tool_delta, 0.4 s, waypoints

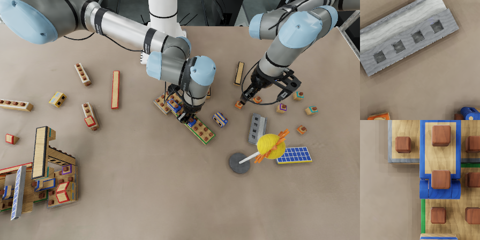R 72 650 319, 0 100 0, 73 0 68, 32. L 294 545 363, -1 100 -1, -73 -1 -68, 43. Camera 697, 5 90 43, 100 -5 0

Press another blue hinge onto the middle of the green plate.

R502499506500500500468 L500500500500500500499
